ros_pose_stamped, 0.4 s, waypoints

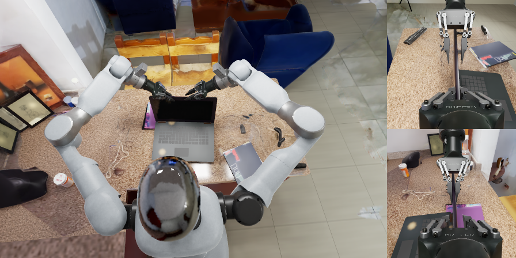R 550 -53 267, 6 81 -59, 99 -12 -6, 28. L 554 14 247, -12 -73 -67, -99 11 6, 9. Camera -92 -48 1133, 47 -3 -88, -8 -100 -1
right_pose: {position: {x: 0.5501, y: -0.0528, z: 0.2670}, orientation: {x: -0.677, y: -0.580, z: -0.322, w: 0.320}}
right_gripper: {position: 0.0285}
left_pose: {position: {x: 0.5539, y: 0.0136, z: 0.2470}, orientation: {x: 0.618, y: -0.673, z: 0.251, w: 0.319}}
left_gripper: {position: 0.0094}

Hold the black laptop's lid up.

right_pose: {position: {x: 0.5471, y: -0.0863, z: 0.2975}, orientation: {x: -0.685, y: -0.567, z: -0.325, w: 0.323}}
right_gripper: {position: 0.0496}
left_pose: {position: {x: 0.5540, y: 0.0127, z: 0.2539}, orientation: {x: 0.615, y: -0.674, z: 0.254, w: 0.320}}
left_gripper: {position: 0.0000}
